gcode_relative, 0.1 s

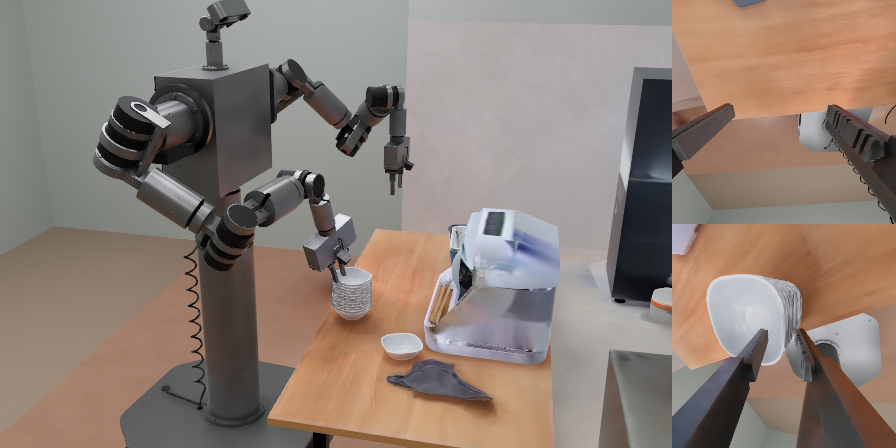R 357 -40 142, 9 33 -94, -36 -87 -35, 24. L 380 436 250, 1 -1 -100, -1 -100 1, 78. Camera 937 -1682 922, -32 88 -34, 94 34 0

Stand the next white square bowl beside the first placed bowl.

T1 G91 G1 X0.4 Y1.2 Z-3.7 A0.0 B0.0 C0.0 S23.8
